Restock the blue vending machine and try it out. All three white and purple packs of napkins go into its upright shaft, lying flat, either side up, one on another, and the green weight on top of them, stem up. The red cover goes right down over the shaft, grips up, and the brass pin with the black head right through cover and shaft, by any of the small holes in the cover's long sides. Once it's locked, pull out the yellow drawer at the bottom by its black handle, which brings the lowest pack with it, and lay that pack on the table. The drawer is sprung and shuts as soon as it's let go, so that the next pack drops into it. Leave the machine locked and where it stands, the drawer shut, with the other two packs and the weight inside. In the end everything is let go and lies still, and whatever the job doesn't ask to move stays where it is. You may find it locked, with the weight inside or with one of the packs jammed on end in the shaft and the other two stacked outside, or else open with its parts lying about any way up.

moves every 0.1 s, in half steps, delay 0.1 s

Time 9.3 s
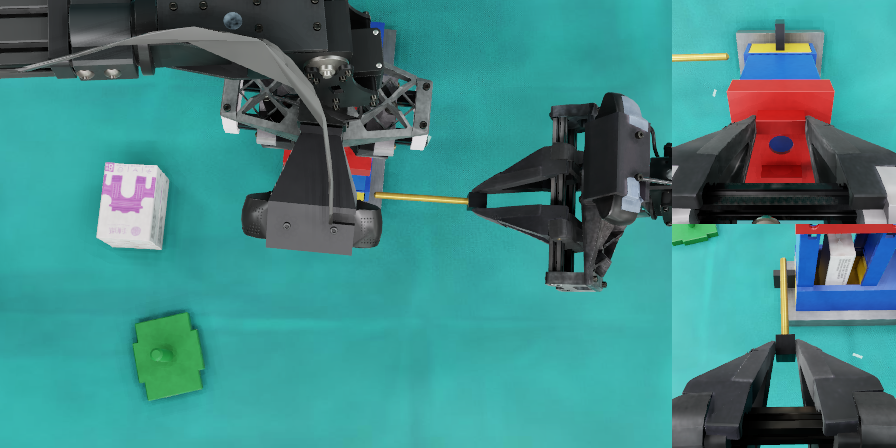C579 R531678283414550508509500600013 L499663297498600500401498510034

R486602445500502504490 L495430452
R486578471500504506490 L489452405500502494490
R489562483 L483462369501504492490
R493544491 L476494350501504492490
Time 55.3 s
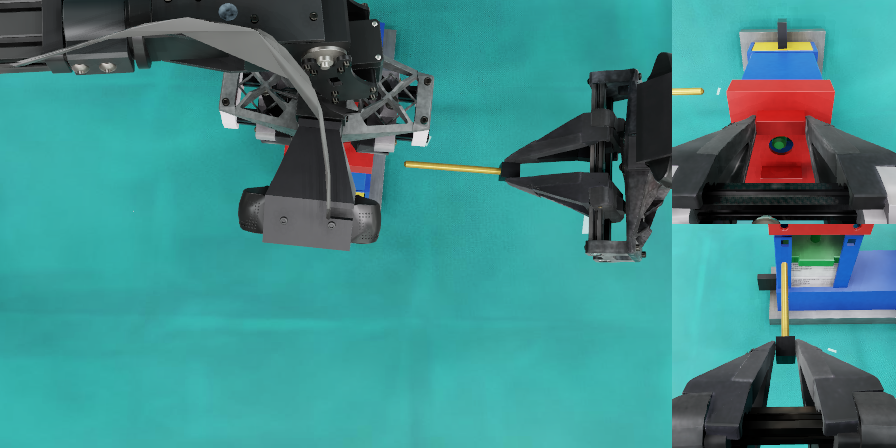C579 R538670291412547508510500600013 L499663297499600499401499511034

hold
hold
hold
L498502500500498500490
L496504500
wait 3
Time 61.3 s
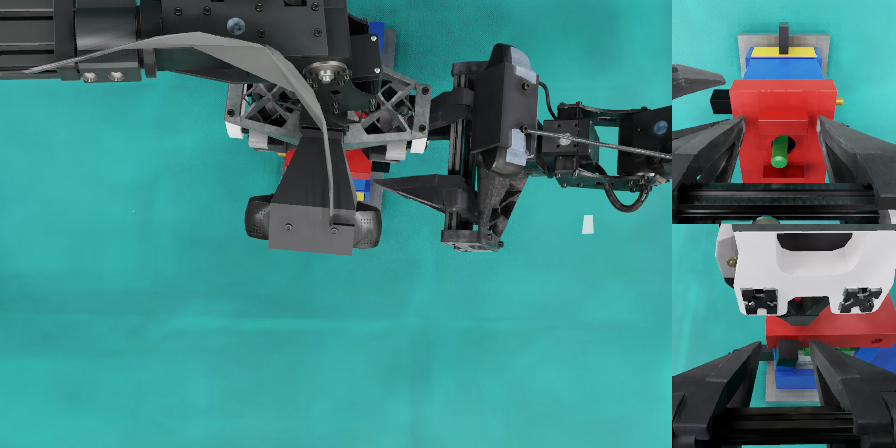C579 R509670294411545509510500599034 L500668297500600499401500510051

hold
hold
R512496499 L500470500
R522490498 L500442500
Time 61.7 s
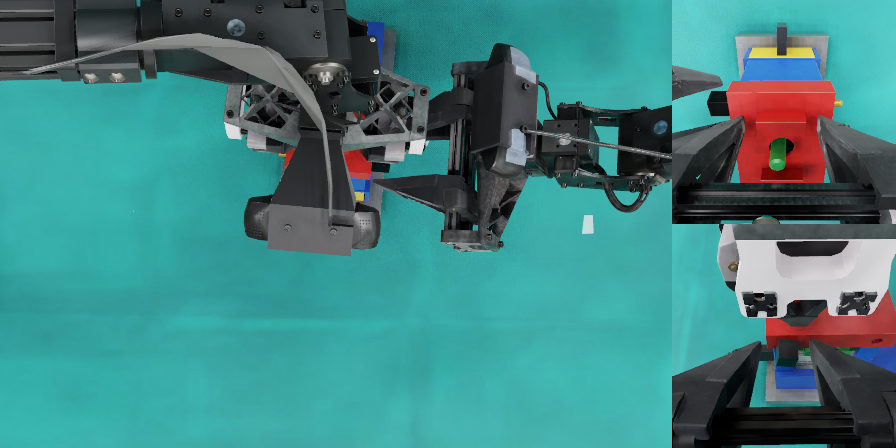C579 R509670294411546509510500599034 L499669297499600499401499510051

R547484489479506489535 L501396488508498503481
R568484479457514477535 L502358478518496503481
R572494473438528462522 L497344456528492506488
R566504470431536451505 L494348437536488506500
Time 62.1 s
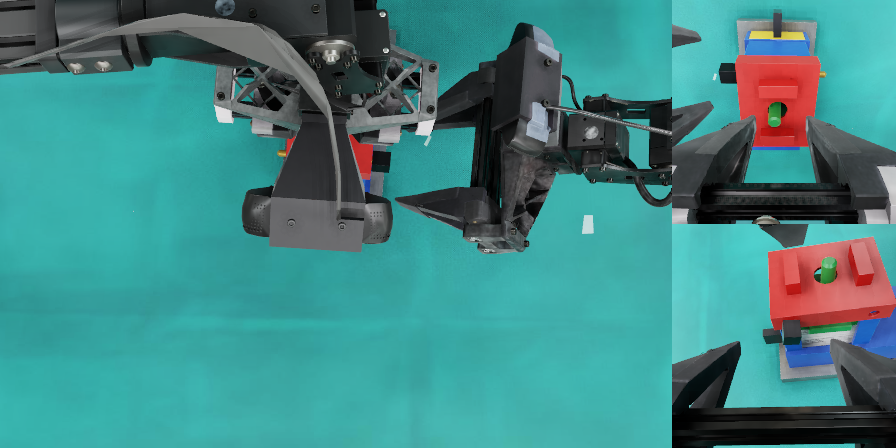C579 R516668292416555506517515597066 L499652296496600505400496506034

R556504470434548443500 L492418417540490505500
R550500473444554440500 L491482403542494503500
R548496475458560439500 L497562432548498495500
R548496471466566440500 L500616466555500494500
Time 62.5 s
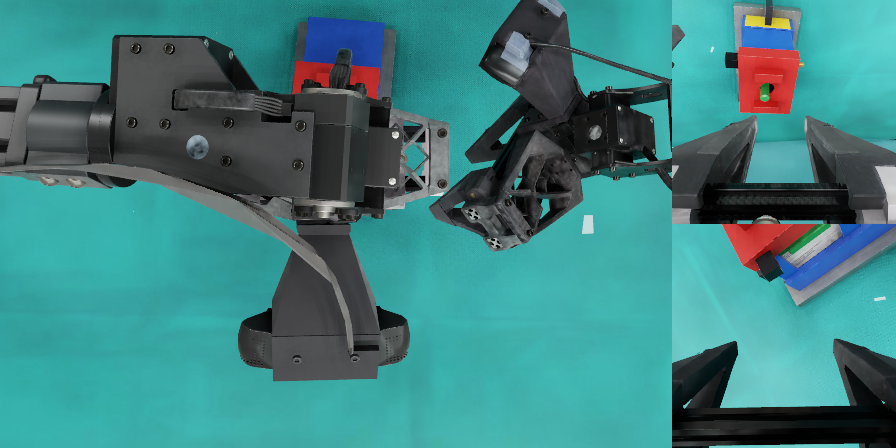C579 R526669288441581502557540572069 L497640283493596528400493498033

R548500471480572440500 L504648498557506490500
R550504471492576441500 L503654510557514486500
R554504470508578448500 L504662506551522489500
R556502470519578453500 L502666500544528497500
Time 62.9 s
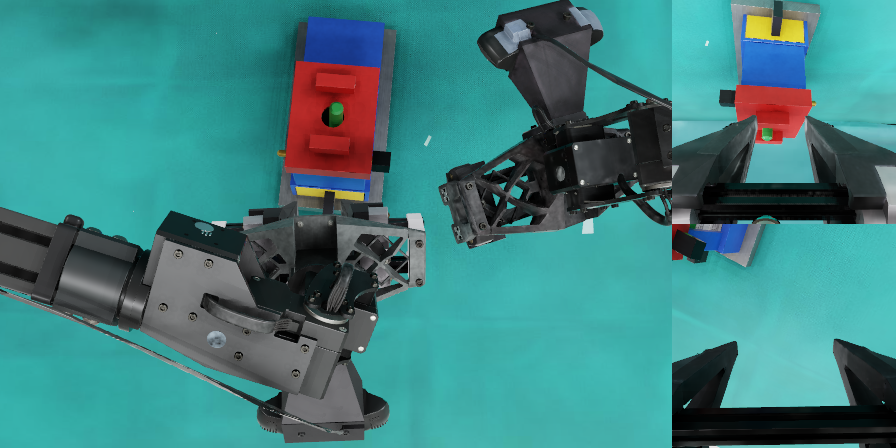C579 R533669284471596507591525533069 L497661281498584554400499497033

R550500473524560468500 L503636510532522500500
R546500477526544476500 L504608524520514503500
R529500488517522487500 L505574536512508503500
R514500495511506493500 L505554540508504503500
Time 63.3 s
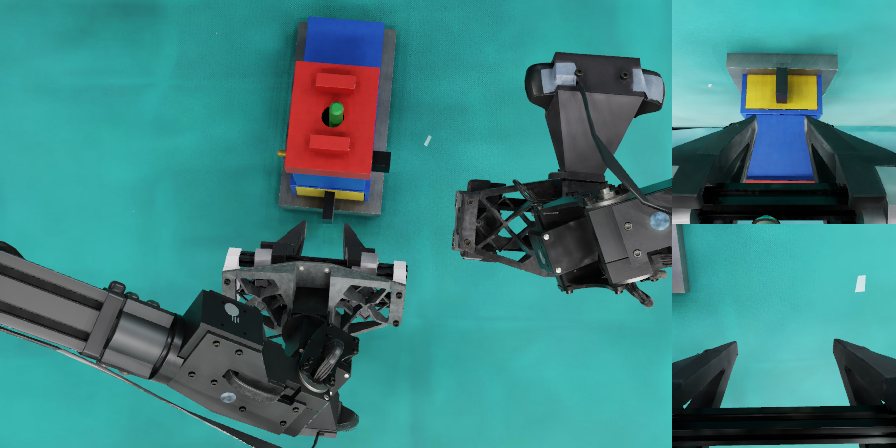C579 R542670279500597524600502491069 L498687282507572569400501510033

R506498500 L505542542
R504500500 L503538540
R504500498 L500526526
R504500498 L501514514
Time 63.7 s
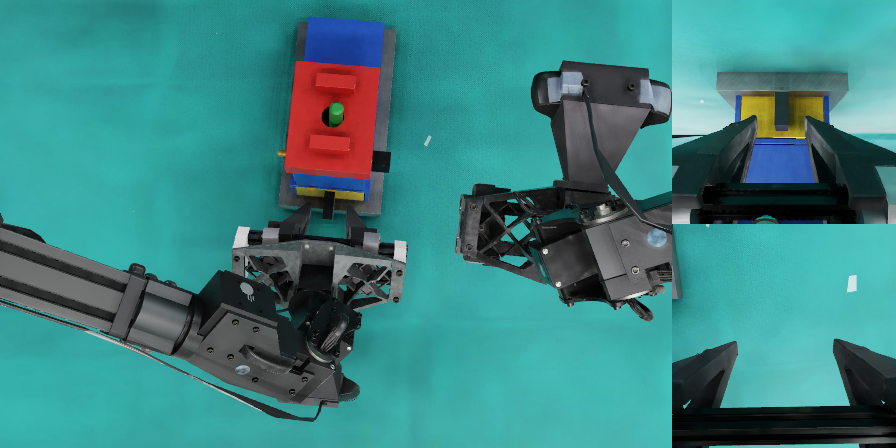C579 R543670279502596526599501489069 L498693289507571570400500510033

L500508506
L500506504
L498506504
L498506504
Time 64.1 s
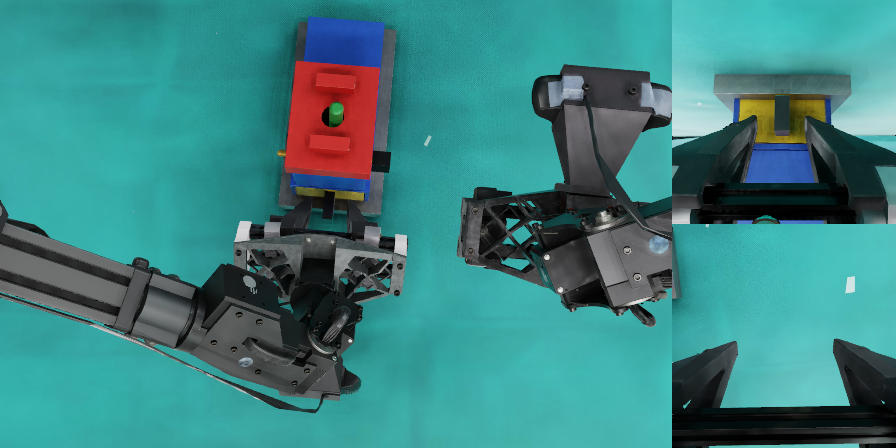C579 R544670279502596527600500490069 L499694290507571570400500510033

L498504502
hold
hold
hold
